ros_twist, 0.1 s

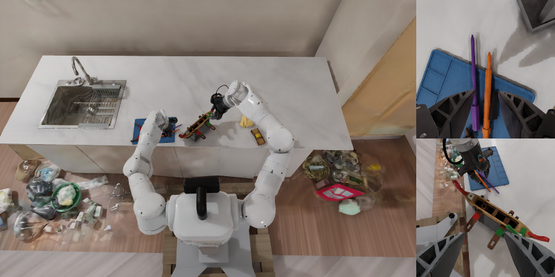R 563 -42 285, 10 54 -83, 98 -18 1, 49. L 603 228 52, 27 -11 -96, -90 -39 -21, 29. Camera -182 -29 1351, 48 1 -88, -2 -100 -2

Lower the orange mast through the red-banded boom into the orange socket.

right_twist: {linear: {x: 0.000, y: 0.000, z: 0.000}, angular: {x: 0.00, y: 0.00, z: 0.00}}
right_gripper: {position: 0.050}
left_twist: {linear: {x: -0.002, y: -0.004, z: -0.041}, angular: {x: 0.52, y: 0.28, z: 0.14}}
left_gripper: {position: 0.028}
